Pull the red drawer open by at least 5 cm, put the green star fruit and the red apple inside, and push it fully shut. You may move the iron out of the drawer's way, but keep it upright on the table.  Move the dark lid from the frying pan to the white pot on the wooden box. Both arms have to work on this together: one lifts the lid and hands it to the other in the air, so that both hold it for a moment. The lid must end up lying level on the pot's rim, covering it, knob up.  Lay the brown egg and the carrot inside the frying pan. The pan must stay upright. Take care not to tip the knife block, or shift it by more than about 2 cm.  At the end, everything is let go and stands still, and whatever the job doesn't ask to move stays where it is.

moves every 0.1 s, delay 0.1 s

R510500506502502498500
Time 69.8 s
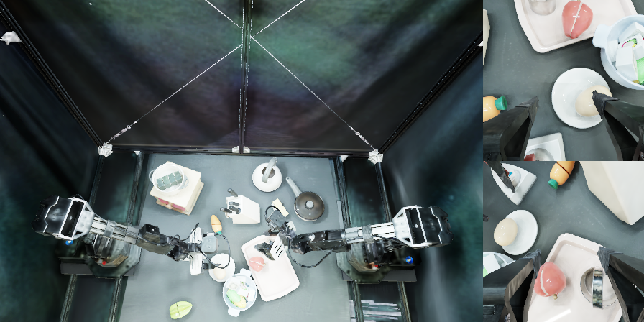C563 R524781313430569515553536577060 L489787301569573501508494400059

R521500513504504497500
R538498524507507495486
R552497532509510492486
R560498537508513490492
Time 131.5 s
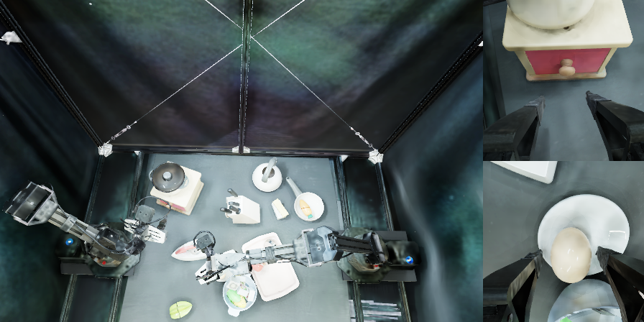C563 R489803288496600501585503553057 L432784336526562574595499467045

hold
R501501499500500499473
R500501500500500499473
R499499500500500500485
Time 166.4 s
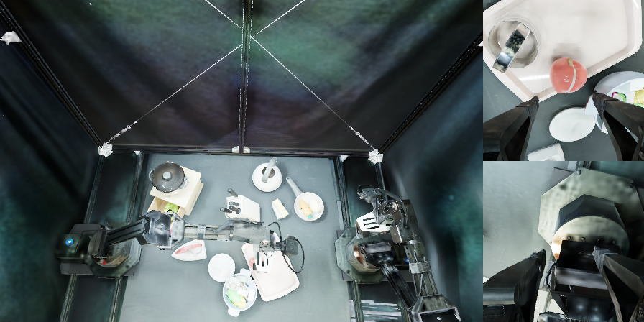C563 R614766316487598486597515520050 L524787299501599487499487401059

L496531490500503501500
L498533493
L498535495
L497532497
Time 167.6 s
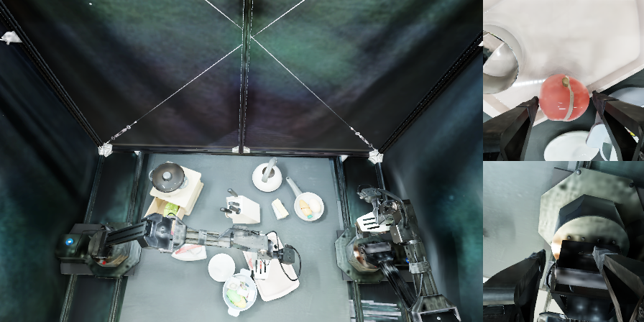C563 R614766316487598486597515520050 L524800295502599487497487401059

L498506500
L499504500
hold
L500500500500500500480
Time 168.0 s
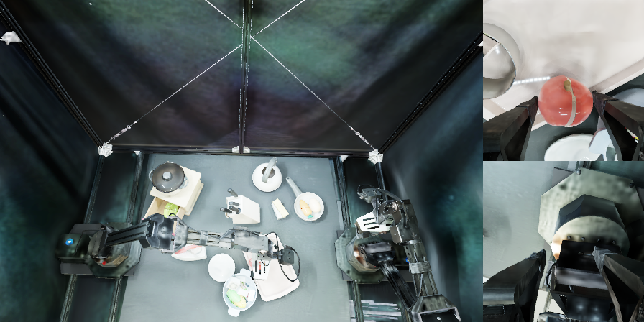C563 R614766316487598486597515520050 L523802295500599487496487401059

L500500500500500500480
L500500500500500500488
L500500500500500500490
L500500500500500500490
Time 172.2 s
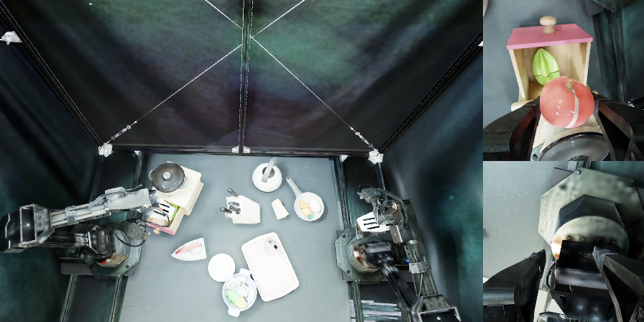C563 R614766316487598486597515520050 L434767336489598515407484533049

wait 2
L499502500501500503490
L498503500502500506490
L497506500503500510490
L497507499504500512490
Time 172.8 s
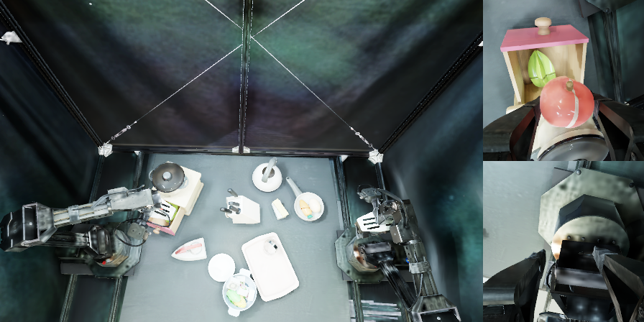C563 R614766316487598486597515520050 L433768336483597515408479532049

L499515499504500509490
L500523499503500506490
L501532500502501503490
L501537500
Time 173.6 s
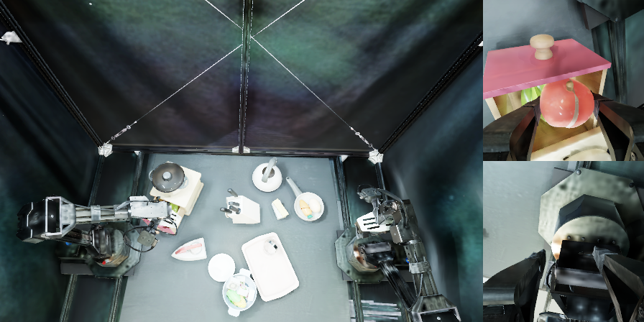C563 R614766316487598486597515520050 L431787336471594518411467531049

L498509499
L499504499
hold
hold
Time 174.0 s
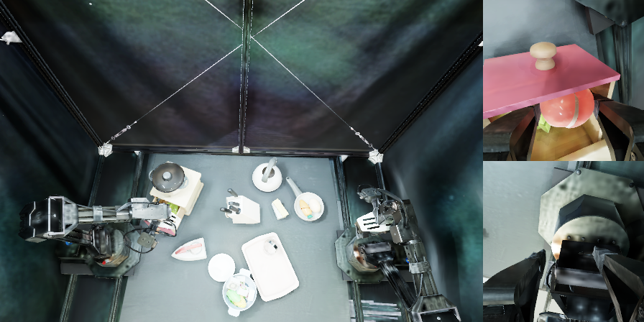C563 R614766316487598486597515520050 L430790336471594519411467532049

hold
hold
L501500499500500499514
L501499500500500499512
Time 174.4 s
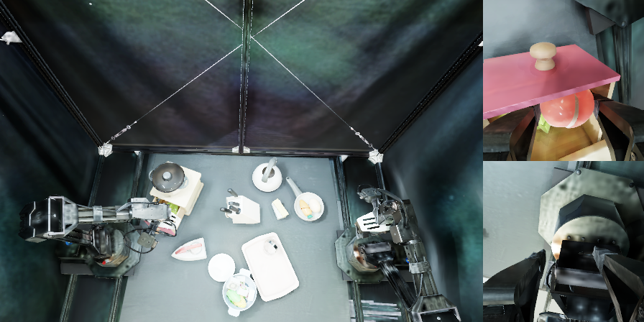C563 R614766316487598486597515520050 L430790336472594519411467531050

L501499500500500499508
L500499500500500500506
L500499500500500500506
L500499500500500500505
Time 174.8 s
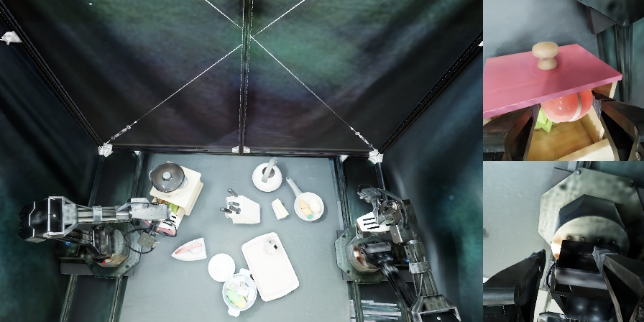C563 R614766316487598486597515520050 L431790336472594519411467531054

L500499500500500500505
L500499500500500500505
L500500500500499500505
L500500500500499500505
L499500500500499500505
L499500500500499500505
L501498501500500500505
L502497502500500500505
L505491504500500500505
L507487505
L509478503
L509470500
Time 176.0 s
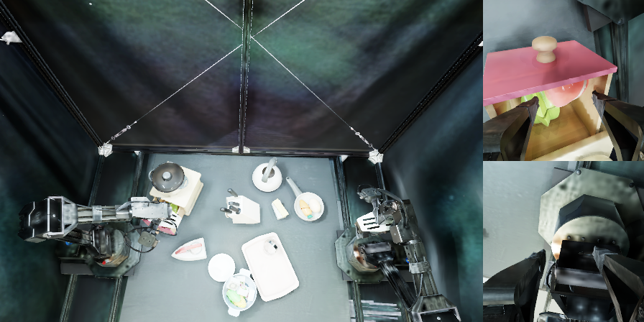C563 R614766316487598486597515520050 L431787336471594519411466530059

L507463499
L504459498
L503466499
L502475499
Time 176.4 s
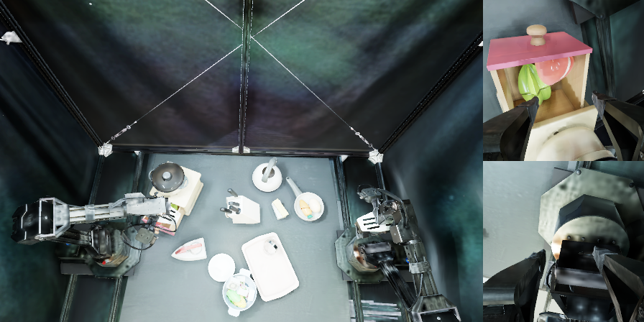C563 R614766316487598486597515520050 L432775336470594518411466529059

L503486499
L504493500
L505497500
L505498500
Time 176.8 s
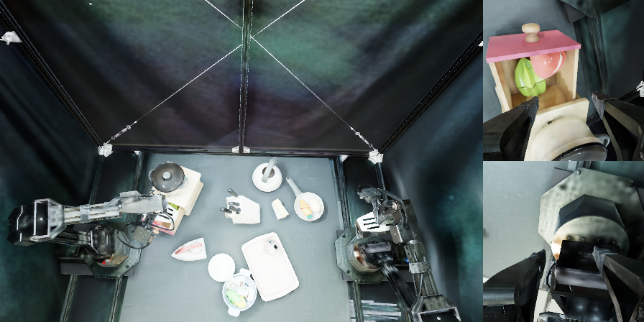C563 R614766316487598486597515520050 L431771336470594518411466529059

L505498500
L505498500
L504498500
L503499500
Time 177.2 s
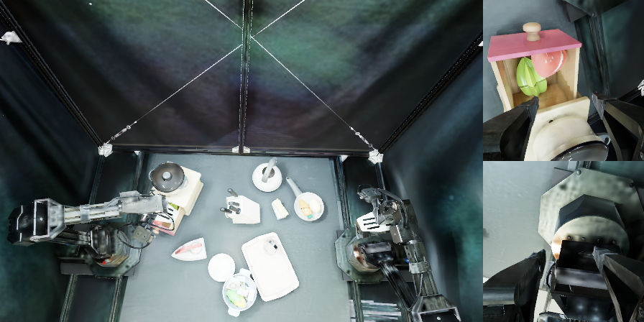C563 R614766316487598486597515520050 L432770336471594519411467530059

hold
hold
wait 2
L499501498503493499493
L499502496507487498493
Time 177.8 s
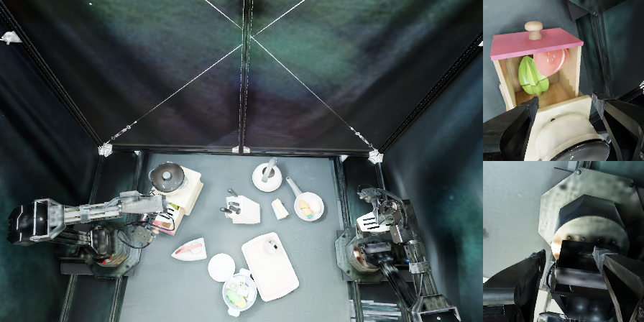C563 R614766316487598486597515520050 L432770336472594519410467530058

L498504494513476496500
L495506492517469495500
L493508491519466494500
L493508491519466493500
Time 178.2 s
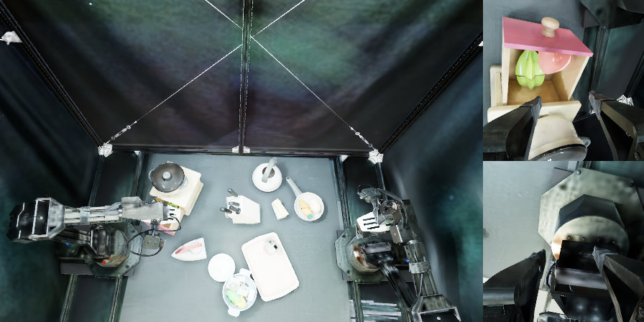C563 R614766316487598486597515520050 L433771334472593525404472494053

L493509491520466492500
L493509491520466492500
L493509491521467490486
L493509492521467489486
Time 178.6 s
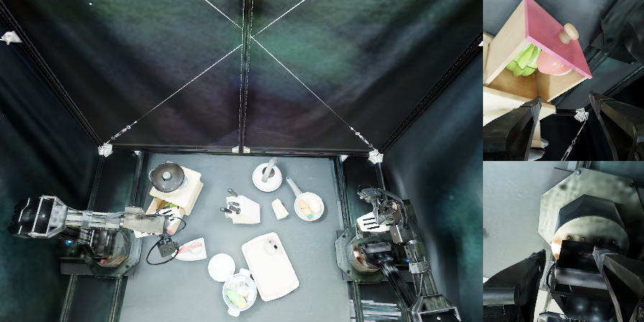C563 R614766316487598486597515520050 L431772330470589533415491448050

L494509492521468487493
L494508493521469486500
L493508493521470484500
L493508493522470483500
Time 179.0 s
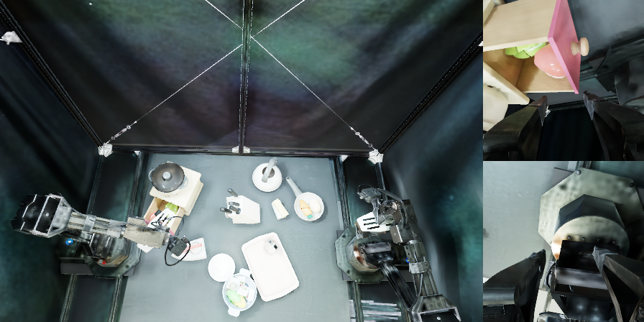C563 R614766316487598486597515520050 L430774326470585543446521419039

L494508493522471481500
L494508493521472479500
L494508494520473477500
L494508495520474476500
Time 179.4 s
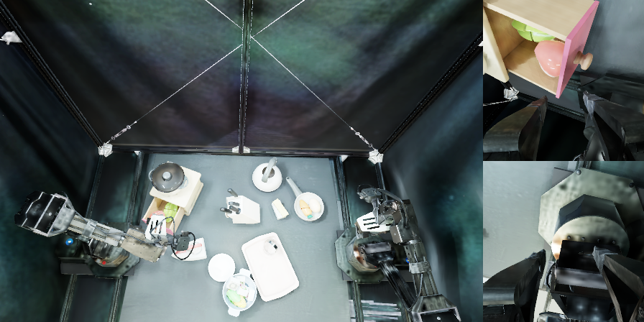C563 R614766316487598486597515520050 L429776323473581553489552415039

L495508495519476474500
L495507494518477473500
L495507494516479471500
L495507495515480470500
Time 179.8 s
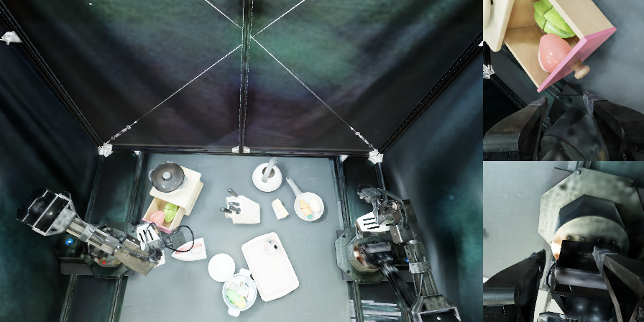C563 R614766316487598486597515520050 L427779319482576562536564432039

L495507495513482468500
L495506495512483466500
L496506495510486465500
L496506496508488465500
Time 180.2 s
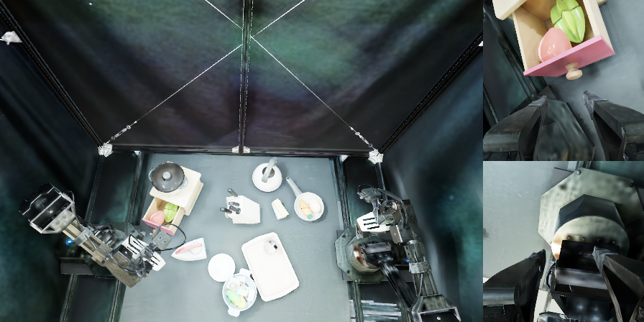C563 R614766316487598486597515520050 L426781315496572570575548455039

L497505496505492464500
L497505496503494464500
L498504498501498472500
L499503501501500481500
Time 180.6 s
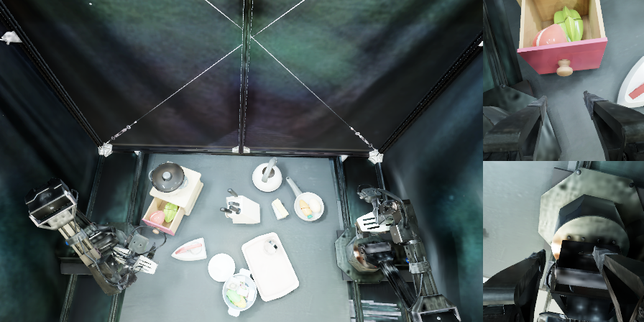C563 R614766316487598486597515520050 L425783311518566573594511467039

L499502504501500490500
L499501505502500496500
L499500506
L500500506
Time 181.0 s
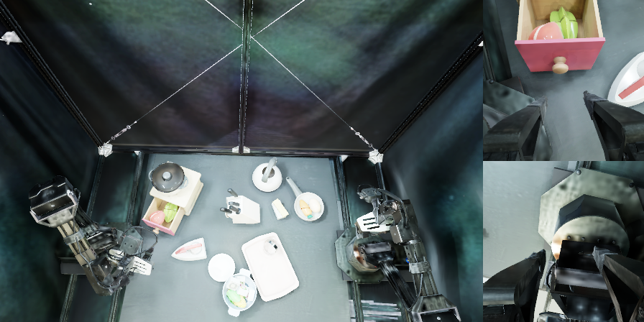C563 R614766316487598486597515520050 L425784310526565572594500467039

L499500506503500499500
L499501506
L499500505
L500500504
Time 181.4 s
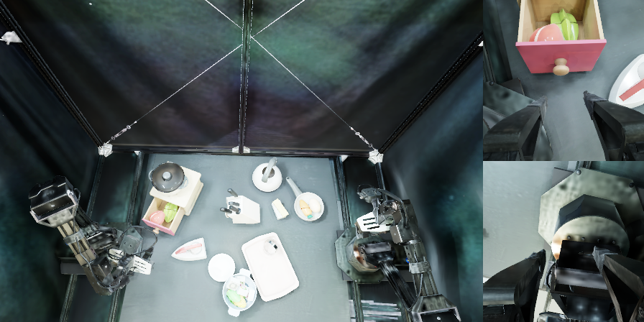C563 R614766316487598486597515520050 L425784311526563573594499467039

hold
hold
hold
hold
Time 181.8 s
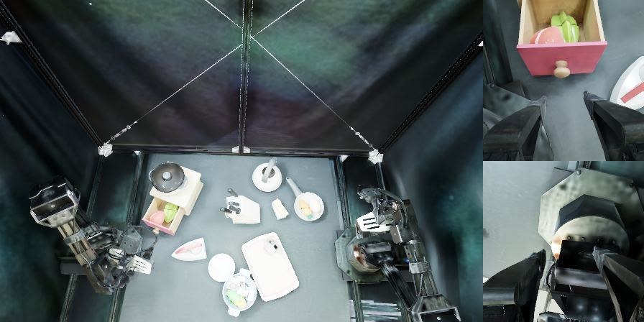C563 R614766316487598486597515520050 L425784311527563573594500466039

hold
L502505507
L504510514
L508517525
L511521531
L512518534
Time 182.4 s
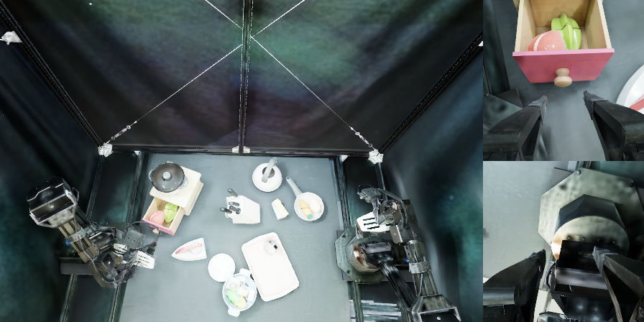C563 R614766316487598486597515520050 L427788317527562574594499467039

L512513533
L513507533
L513503534
L513501535
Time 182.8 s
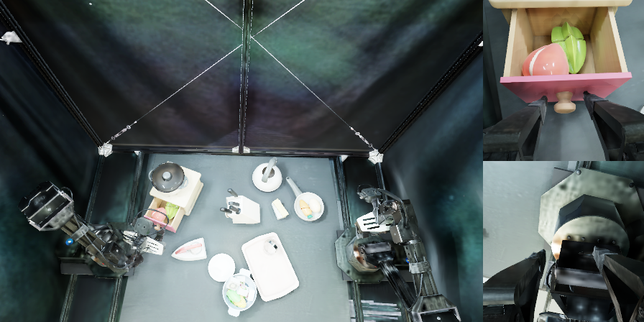C563 R614766316487598486597515520050 L431792329526562574594499467039

L514500535
L514500535
L514500535
L512500529
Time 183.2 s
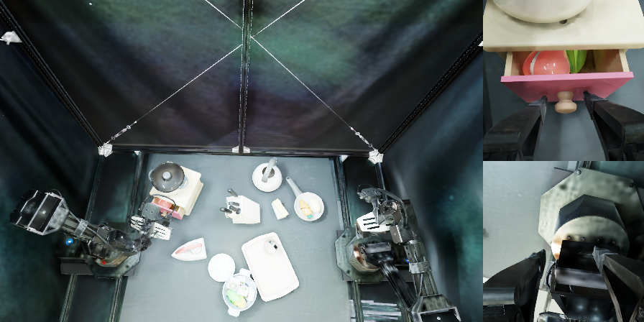C563 R614766316487598486597515520050 L435792342526562574594499467039

L512499524
L512498516
L510497512
L508496506
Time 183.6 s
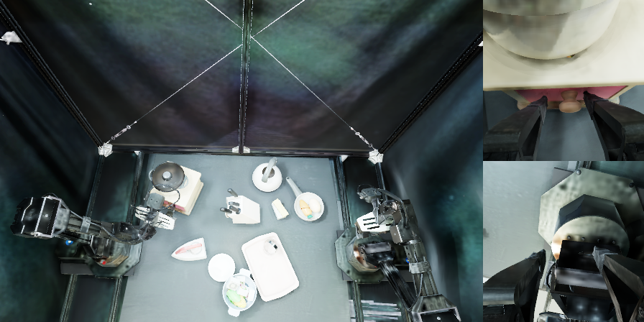C563 R614766316487598486597515520050 L437793350526562574594500467039

L506496504
L505496503
L505496503
L505496503
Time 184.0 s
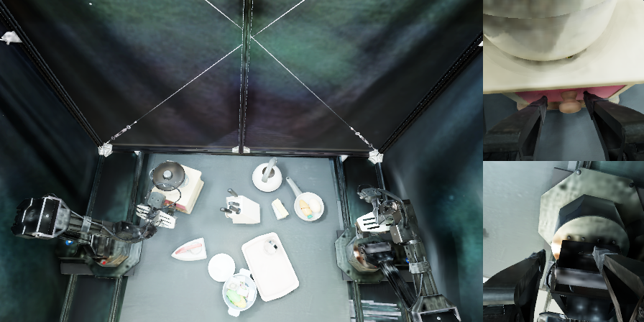C563 R614766316487598486597515520050 L438793351526562573594500466039

L504496503
L504497501
L503498501
L502498500
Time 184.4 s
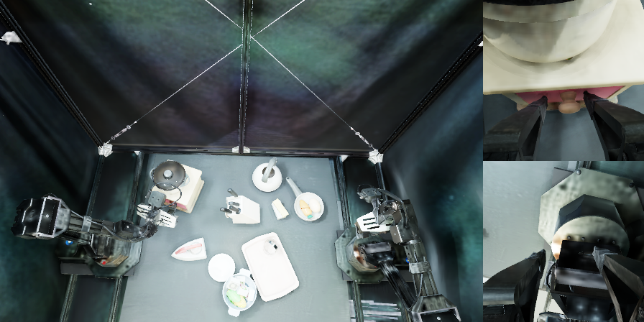C563 R614766316487598486597515520050 L439792351526562574594499467039

hold
hold
hold
L498494494
L496488488
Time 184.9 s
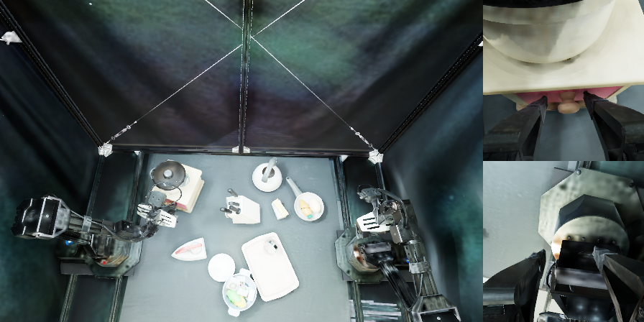C563 R614766316487598486597515520050 L439792351526562574594500467039

L493478477
L489472468
L490476471
L491484478
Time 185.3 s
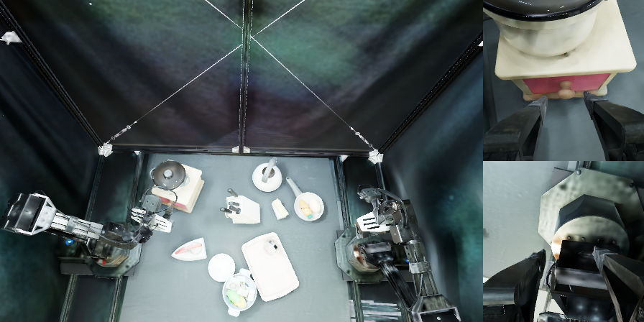C563 R614766316487598486597515520050 L437783344527561574594499466039

L493493489
L497498494
L499501497
L500502498
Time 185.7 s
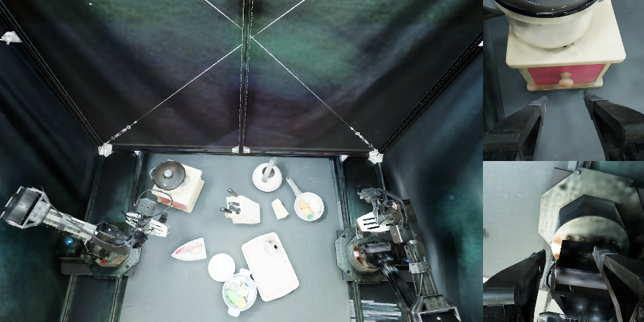C563 R614766316487598486597515520050 L435780340526562574594499467039

L501501498
L501501498
L501501498
L501501498
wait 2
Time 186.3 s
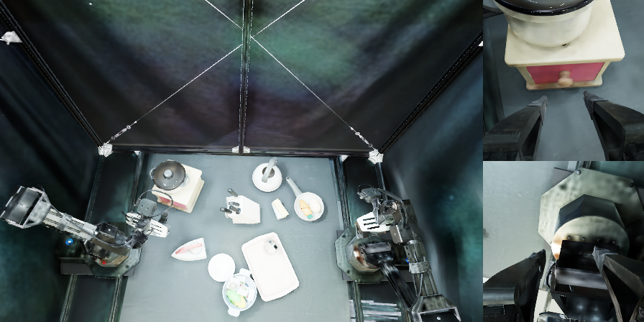C563 R614766316487598486597515520050 L435780340527562574594499467039

hold
hold
hold
hold
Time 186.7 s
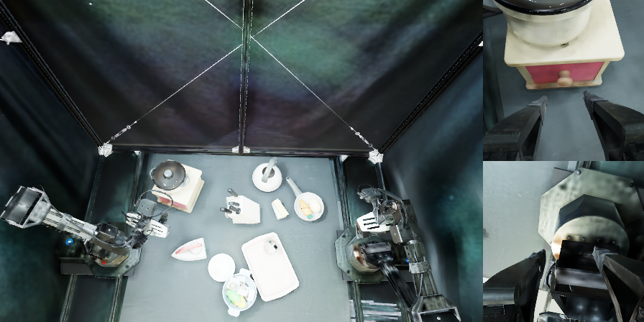C563 R614766316487598486597515520050 L435780340527562574594499466039

hold
hold
hold
hold
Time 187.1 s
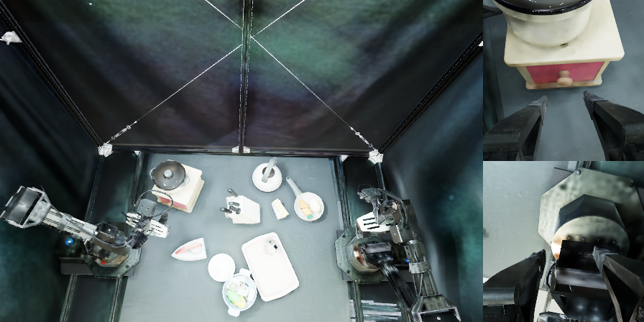C563 R614766316487598486597515520050 L435780340527562574594499466039

hold
hold
hold
hold
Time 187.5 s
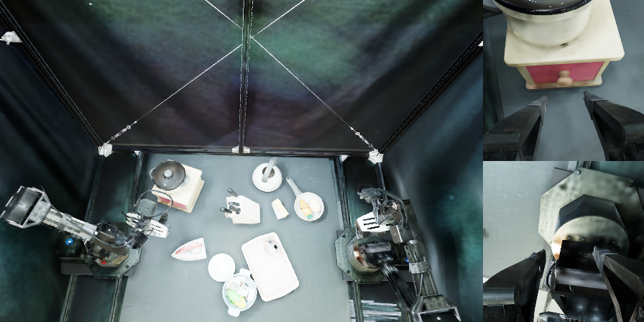C563 R614766316487598486597515520050 L435780340527562574594499466039

done
